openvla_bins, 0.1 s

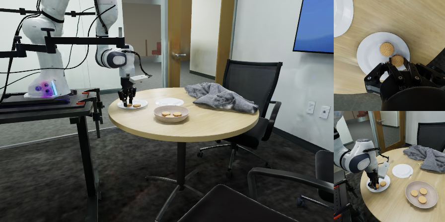R -234 -42 1273, -2 95 32, -50 27 -82, 46. Camera 415, 0 -94 -34

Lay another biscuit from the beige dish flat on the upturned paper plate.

128 128 128 128 128 128 176
